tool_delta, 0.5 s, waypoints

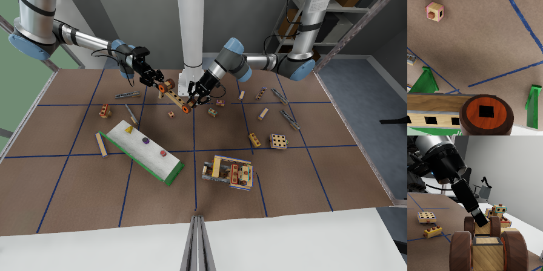R -204 512 528, 75 27 -60, -55 -24 -80, 41. L -40 514 416, -60 68 -42, 75 29 -60, 31. Camera 809, 4 91 42, 100 -5 0

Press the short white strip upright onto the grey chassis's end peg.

R505501456500500500501 L500500500500500500469
